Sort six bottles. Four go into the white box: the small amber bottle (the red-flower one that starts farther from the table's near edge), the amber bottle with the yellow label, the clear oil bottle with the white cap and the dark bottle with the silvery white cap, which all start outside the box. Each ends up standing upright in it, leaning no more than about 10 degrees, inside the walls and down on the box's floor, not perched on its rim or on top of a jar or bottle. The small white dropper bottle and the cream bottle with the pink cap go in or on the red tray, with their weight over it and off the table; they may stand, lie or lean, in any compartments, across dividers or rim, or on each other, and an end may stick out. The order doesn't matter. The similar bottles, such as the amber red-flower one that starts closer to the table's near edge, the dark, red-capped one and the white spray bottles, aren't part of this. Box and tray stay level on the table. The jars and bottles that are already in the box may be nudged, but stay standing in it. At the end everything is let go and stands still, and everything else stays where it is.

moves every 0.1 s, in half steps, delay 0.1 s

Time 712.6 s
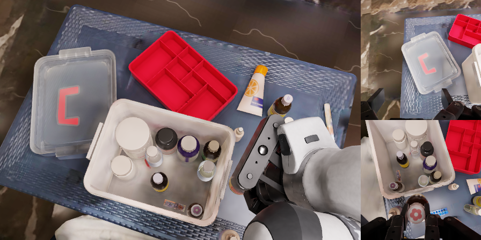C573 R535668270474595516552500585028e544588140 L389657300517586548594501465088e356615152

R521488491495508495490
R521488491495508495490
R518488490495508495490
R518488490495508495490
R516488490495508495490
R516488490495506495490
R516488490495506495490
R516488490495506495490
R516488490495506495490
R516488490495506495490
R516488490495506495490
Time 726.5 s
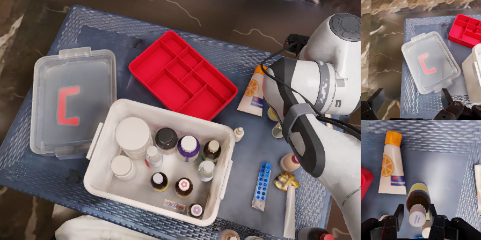C573 R575721330499600500598501478044e561616217 L389657300517586548594501466088e356615152

R503490493500502498460
R503490493500502498460
R503490493500502498469
R503474493500502498474
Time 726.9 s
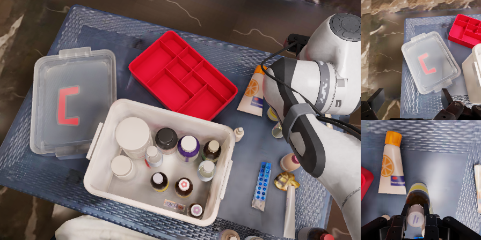C573 R575721330499600500598501478026e561616217 L389657300517586548594501466088e356615152

R503458493500502498474
R500420492500502498474
R500388490
R493354487
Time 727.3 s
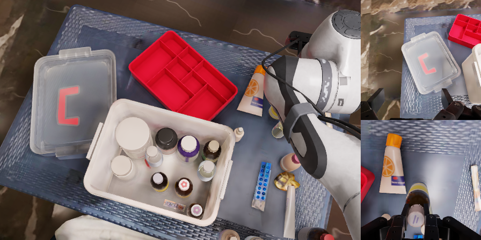C573 R575716330500600501598500478026e560614215 L389657300517586548594501466088e356615152

R485332489
R466330485
R451338480499502506490
R440368476499502506490
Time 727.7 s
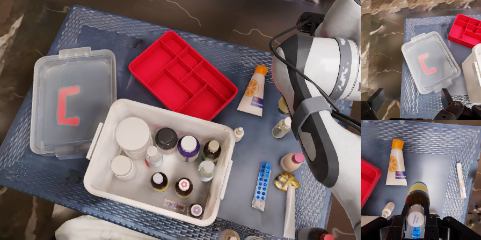C573 R575694328503600501597498477026e557608210 L389657300517586548594501466088e356615152

R437394475497502507490
R446428479497502507490
R458452485497502507490
R472472492497502507490
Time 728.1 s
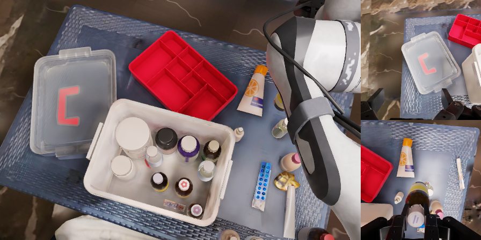C573 R568678324502600501597498478026e554603205 L389657300517586548594501466088e356615152

R483486496497502507490
R487492499497502507490
R487492499499502506490
R488492501499502506490
